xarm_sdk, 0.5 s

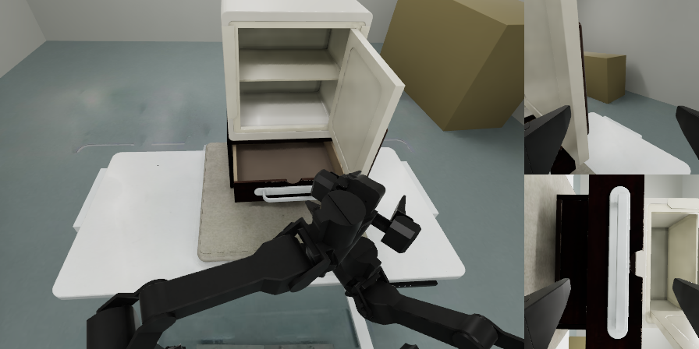R 326 -57 198, 90 44 -3, 2 2 100, 84. L 253 -156 390, 74 -67 0, -67 -74 -1, 86. Camera -101 74 778, 70 -2 -71, 0 -100 3
right.set_servo_cartesian([326.0, -57.5, 198.5, 91.6, 0.6, 116.0])
right.set_gripper_position(833)
left.set_servo_cartesian([252.8, -155.9, 389.6, -88.8, -89.7, -133.4])
left.set_gripper_position(846)

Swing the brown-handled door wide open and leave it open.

right.set_servo_cartesian([325.9, -57.2, 198.6, 91.6, 0.6, 116.0])
right.set_gripper_position(850)
left.set_servo_cartesian([249.9, -157.2, 389.7, -84.6, -89.7, -138.0])
left.set_gripper_position(847)
